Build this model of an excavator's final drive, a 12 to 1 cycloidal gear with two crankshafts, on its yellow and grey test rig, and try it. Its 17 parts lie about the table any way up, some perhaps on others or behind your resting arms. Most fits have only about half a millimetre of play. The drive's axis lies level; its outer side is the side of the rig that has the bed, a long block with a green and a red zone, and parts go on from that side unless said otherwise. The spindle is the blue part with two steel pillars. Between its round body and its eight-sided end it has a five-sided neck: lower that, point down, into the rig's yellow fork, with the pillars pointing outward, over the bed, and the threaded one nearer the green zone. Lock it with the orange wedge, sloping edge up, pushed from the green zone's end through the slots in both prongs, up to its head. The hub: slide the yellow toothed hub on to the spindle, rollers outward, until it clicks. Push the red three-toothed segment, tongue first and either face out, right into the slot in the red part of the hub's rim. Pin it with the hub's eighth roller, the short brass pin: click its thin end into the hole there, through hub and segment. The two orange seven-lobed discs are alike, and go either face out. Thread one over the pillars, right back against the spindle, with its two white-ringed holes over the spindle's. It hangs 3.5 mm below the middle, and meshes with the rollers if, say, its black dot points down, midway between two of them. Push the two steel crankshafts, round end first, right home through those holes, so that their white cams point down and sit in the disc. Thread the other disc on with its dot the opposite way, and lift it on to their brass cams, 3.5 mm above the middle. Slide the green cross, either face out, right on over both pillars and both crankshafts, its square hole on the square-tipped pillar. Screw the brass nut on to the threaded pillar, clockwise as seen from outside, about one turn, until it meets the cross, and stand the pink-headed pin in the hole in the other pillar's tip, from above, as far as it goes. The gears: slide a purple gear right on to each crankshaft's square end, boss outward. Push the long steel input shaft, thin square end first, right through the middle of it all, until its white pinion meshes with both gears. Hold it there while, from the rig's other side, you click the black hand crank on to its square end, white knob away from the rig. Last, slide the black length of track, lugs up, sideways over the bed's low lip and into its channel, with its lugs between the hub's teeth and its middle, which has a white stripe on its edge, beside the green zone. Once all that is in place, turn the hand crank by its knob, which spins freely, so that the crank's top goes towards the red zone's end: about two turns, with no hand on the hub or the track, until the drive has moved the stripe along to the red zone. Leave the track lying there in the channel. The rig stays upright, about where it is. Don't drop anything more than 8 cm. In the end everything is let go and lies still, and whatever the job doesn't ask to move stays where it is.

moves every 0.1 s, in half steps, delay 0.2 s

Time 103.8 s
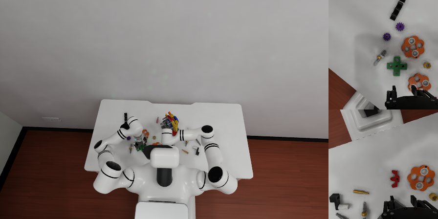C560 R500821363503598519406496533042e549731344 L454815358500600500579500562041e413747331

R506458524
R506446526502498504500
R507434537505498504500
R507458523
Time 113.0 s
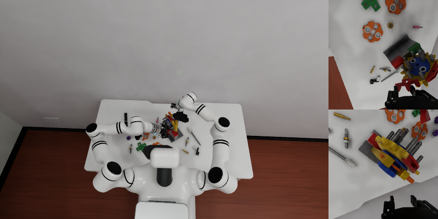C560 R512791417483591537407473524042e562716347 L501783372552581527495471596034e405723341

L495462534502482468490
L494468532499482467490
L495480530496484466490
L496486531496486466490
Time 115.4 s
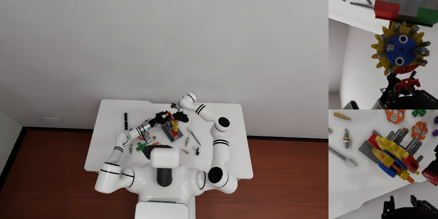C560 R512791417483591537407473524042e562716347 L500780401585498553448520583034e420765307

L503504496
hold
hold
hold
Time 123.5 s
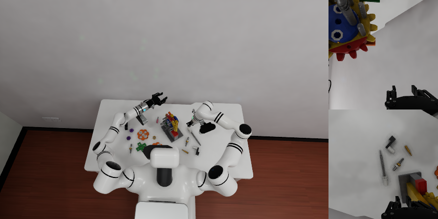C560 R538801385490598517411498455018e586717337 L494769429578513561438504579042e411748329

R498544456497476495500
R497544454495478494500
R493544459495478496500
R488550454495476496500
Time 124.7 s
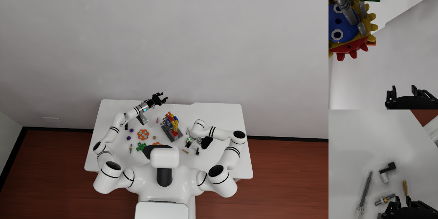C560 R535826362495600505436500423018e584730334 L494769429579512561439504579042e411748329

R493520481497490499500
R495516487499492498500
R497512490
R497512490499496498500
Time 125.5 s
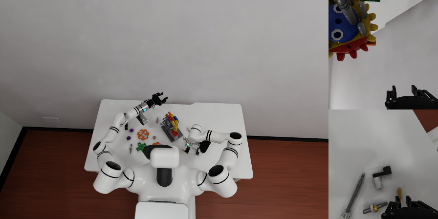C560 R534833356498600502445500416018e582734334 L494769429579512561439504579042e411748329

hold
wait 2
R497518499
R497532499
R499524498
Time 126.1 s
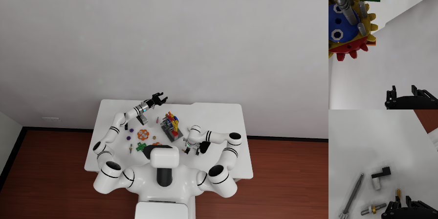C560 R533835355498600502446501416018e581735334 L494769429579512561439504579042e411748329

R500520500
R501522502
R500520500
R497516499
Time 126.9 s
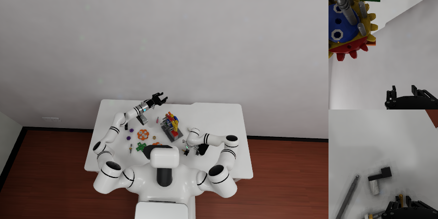C560 R533843355498600502446500416018e579740332 L494769429579512561439504579042e411748329

R503510501
R501506502500498500492
R501504502500498500492
R500502500498500501485
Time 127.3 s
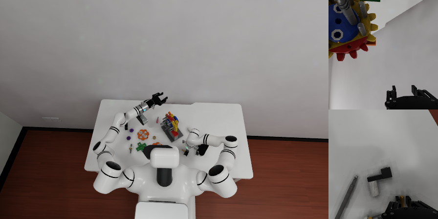C560 R533845355498600502446500416016e578740332 L494769429579512561439504579042e411748329

R502502499498500501488
R500500500500500500491
R500500500500500500491
R502500499500500500491
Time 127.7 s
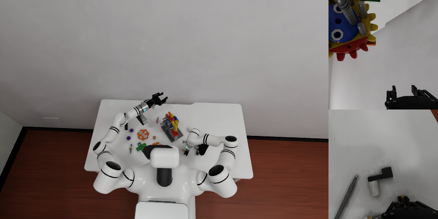C560 R533845355497600502446500416009e578741332 L494769429579512561439504579042e411748329

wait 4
R500490500
R500478500
R499458503
R500446504
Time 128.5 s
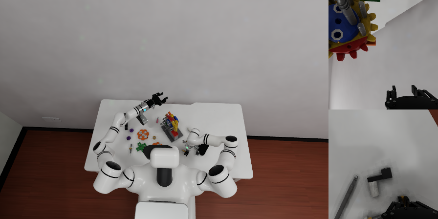C560 R533843355497600501446500416009e579739332 L494769429579512561439504579042e411748329

R500464504
R502488504
hold
hold
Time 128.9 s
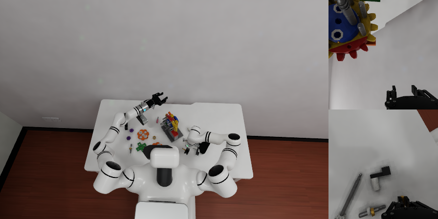C560 R533837355497600501446500416009e580736334 L494769429579512561439504579042e411748329

hold
R472472503501516502491
R446446508502530504491
R430436509503532505491
R434436507505532504491
R433436505505532504491
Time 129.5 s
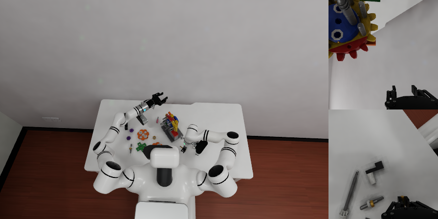C560 R525828356496600503431499428009e577734336 L494769429579512561439504579042e411748329

R433436505503532505491
R433436505503532505491
R435436504503532505491
R434436502502532504491
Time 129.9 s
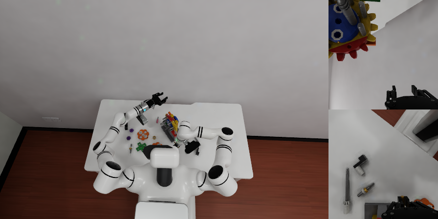C560 R513816357494600506416498446009e569732341 L494769429579512561439504579042e411748329

R433436505504532503491
R437440508505532504491
R439444509503532505491
R450452512502532504491
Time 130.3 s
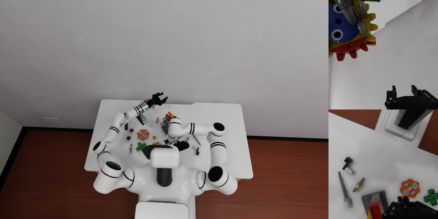C560 R498802359493599511404496473009e557727345 L494769429579512561439504579042e411748329

R455460514503532505491
R464468518501532506491e464494500
R469474523501532506491
R476484523503534505491
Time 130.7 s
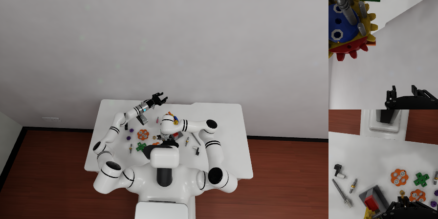C560 R490794362492599513400492495009e548723347 L494769429579512561439504579042e411748329

R478486527504534507491
R484490531502534508491
R488494533502534508491
R490500534502534508491
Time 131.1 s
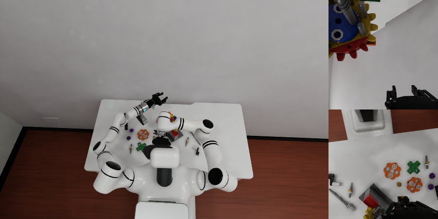C560 R485790368491598517404487524009e543722347 L494769429579512561439504579042e411748329

R493502535501534511491
R499506537501536511491
R501508538502536508491
R499510538502534508491
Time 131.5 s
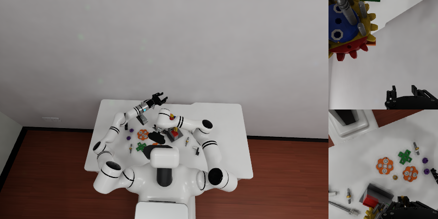C560 R484790375489597521414480548009e543723346 L494769429579512561439504579042e411748329

R499510538501534511491
R501510538501536511491
R501508538502536508491
R499506521500518504491
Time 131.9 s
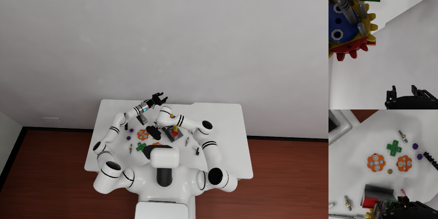C560 R485792383488596525431474568009e542724346 L494769429579512561439504579042e411748329

R498504519500514504491
R502504521501520506491
R503504523503520505491
R502504513501510502491
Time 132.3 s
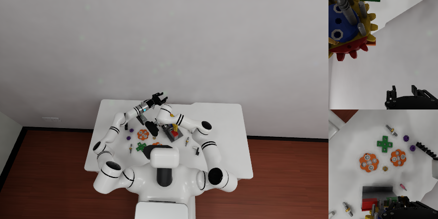C560 R485793388489596527444472578009e542725346 L494769429579512561439504579042e411748329

R505502509
R506500508
R510500511501502502491
R513500512
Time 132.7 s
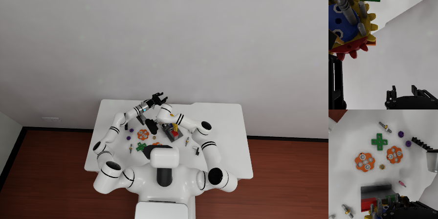C560 R486793390489595528447471580009e542725346 L494769429579512561439504579042e411748329

R512500510e513492504
R508500507e511490503
R503498505
hold
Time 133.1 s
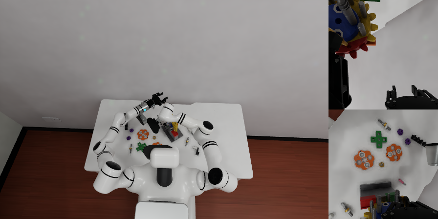C560 R488794391489595528448471580009e544725346 L494769429579512561439504579042e411748329

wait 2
R504500503498502501491
R507498505
R508498507
R509500504
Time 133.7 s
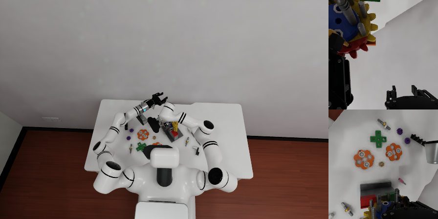C560 R489793392489596527449471581009e545724346 L494769429579512561439504579042e411748329

R509500504
R508500507
R505500504
hold
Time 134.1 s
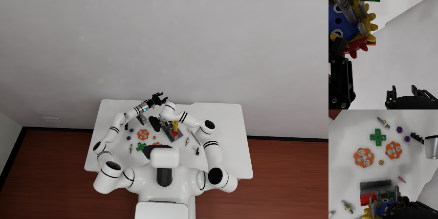C560 R491793393489596527449471581009e546724346 L494769429579512561439504579042e411748329

hold
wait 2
R504500503
R507500505
R509500504
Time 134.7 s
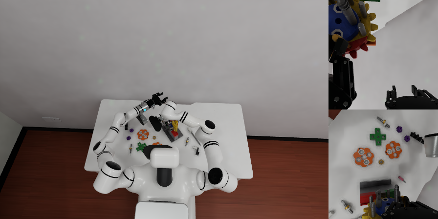C560 R491793394489596527449471581009e546724347 L494769429579512561439504579042e411748329

R509500504
R504500503
hold
hold
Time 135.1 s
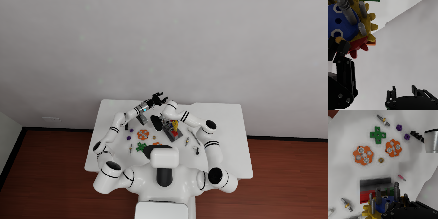C560 R493793395489595528449471581009e547724347 L494769429579512561439504579042e411748329

hold
R503500501
R505500502
R507500505
R507500505
R507500505
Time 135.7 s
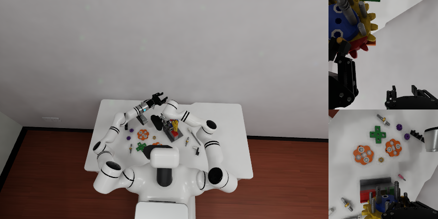C560 R493793395489596527449471581009e548724347 L494769429579512561439504579042e411748329

R510500506498500501491
R507500505
R506500504
hold
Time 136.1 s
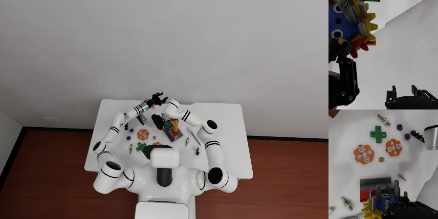C560 R495793396488596526449471581009e548724347 L494769429579512561439504579042e411748329

hold
R501500502500500500514
R501500502500500500514
R500500500500502500512
hold
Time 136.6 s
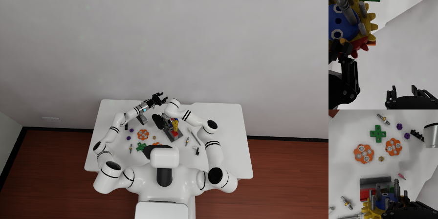C560 R495793396488596526449471581020e548724347 L494769429579512561439504579042e411748329

hold
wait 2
R501496497
R501490497
R504488498
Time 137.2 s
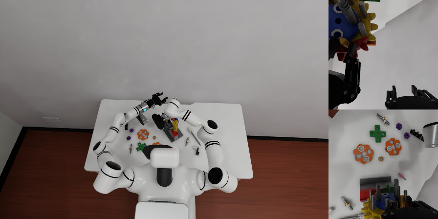C560 R495793396488596526449471581022e549723347 L494769429579512561439504579042e411748329

R503486496
R504476494
R504466491
R504460491
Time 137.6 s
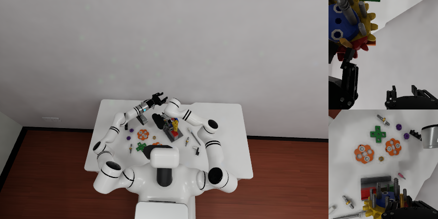C560 R495790395488596526449471581022e549722347 L494769429579512561439504579042e411748329

R506456490
R504472494
R502492499
hold
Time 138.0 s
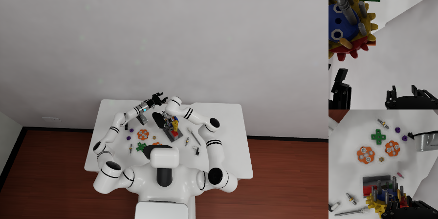C560 R496782393488596527449471581022e550719348 L494769429579512561439504579042e411748329

hold
R515488521503500505500 L484496495501504511495
R530476545507500510500 L469494489501506520495
R539468559508502512500 L458492492504506525500
R525480536504502507500 L470496495503506519500
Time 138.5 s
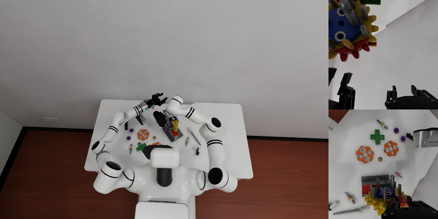C560 R498781396486595528449469580022e552718348 L493768428579516559440502580039e409746330

R522486543505502511500 L468494494504506521500
R522484556508500516500 L461492486502510526500
R527486553506504512500 L459492490502508526500
R505508549507504514500 L456490489503508528500
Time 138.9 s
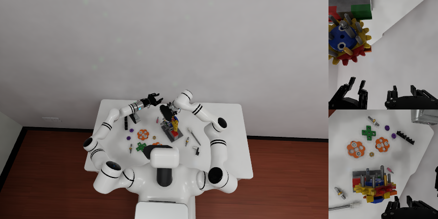C560 R503776407477591533453459578022e559718347 L485768426578529555445491583038e400735331

R483528554510502520500 L451490483504512534500
R488528533506502512500 L461490490503508523500
R480534522505502511500 L470492493503506519500
R465546524509500513500 L469500487500506522500
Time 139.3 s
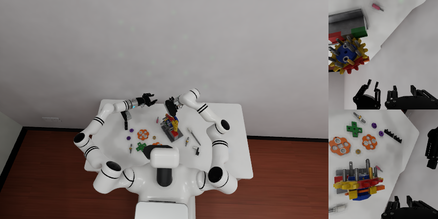C560 R503779417469587539459451577022e561722346 L476765424575542551453480586038e394723332

R462558526507500514500 L461492489502506526500
R474540515503500510500 L476494492502506517500
R491516505 L469498489502508521500e496474500
L458502479500512531500e494460501
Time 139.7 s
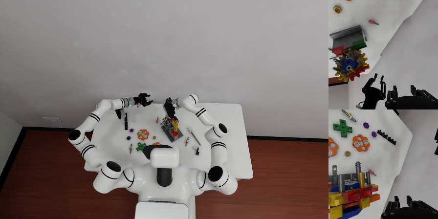C560 R496787421461582543463444574022e560728345 L470765422570552548460473587038e391715332

L454500476503514537500
L460506474500514536500
L467518470499516537500
L473522469499516534500
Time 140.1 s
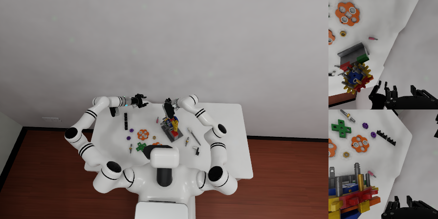C560 R496787422461582543463444574022e560729344 L462767416560568542475466591038e391707333

L486536460498518532500
L493548456496520531500
L509552457496518527500
L520556460495516521500
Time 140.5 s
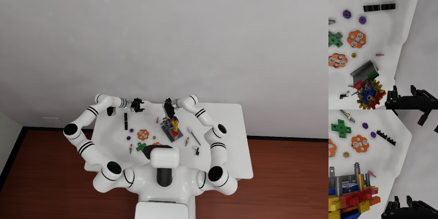C560 R496788422461581543463443574022e560729344 L458774408547582534496464593038e393701335

L525556460494518519500
L525556460494516519500
L527556461495516516500
L527558461495516516500e531524525
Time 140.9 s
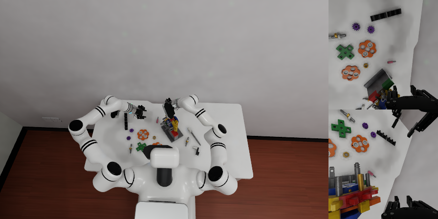C560 R496788422461581543463443574022e560729344 L462786400537589526510468594038e397702339

L519540472495510512500
L520540469495512512500
L521550467495512516500
L526558460493514517500
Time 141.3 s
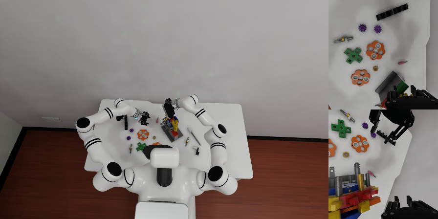C560 R496788422461581543463443574022e560729344 L466796394531593520521473594038e403705343

L521540471497512511500
L518540473497512511500
L521550467495514516500
L528558459493514517500
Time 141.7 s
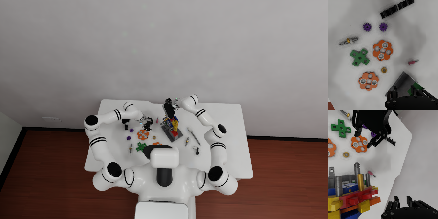C560 R496788422461581543463443574022e560729344 L470805388523596514531479592038e411708347

L519540472497510511500
L518540473497512511500
L519550468495514516500
L526556460493514517500
